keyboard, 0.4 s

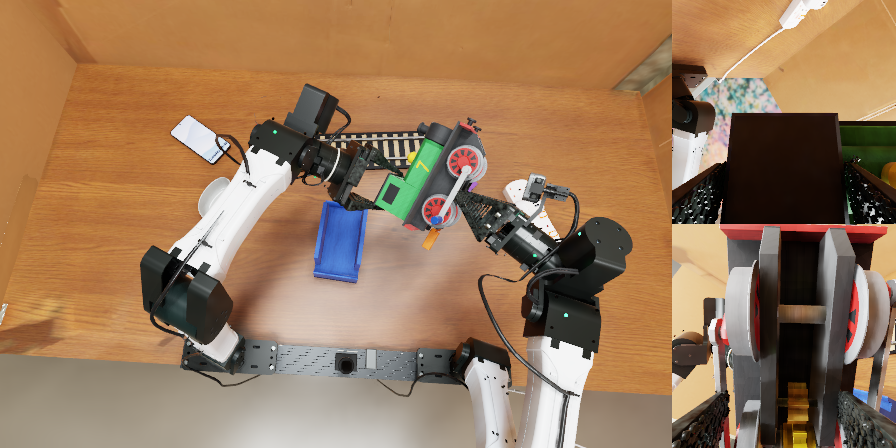R 212 556 224, -69 13 71, 48 81 32, 57. L 93 616 266, 89 39 -23, 42 -51 75, 62. Camera 901, 1 95 31, 100 -1 0

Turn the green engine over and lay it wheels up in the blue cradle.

R> a6 f3 w8 L> a1 w1 x17
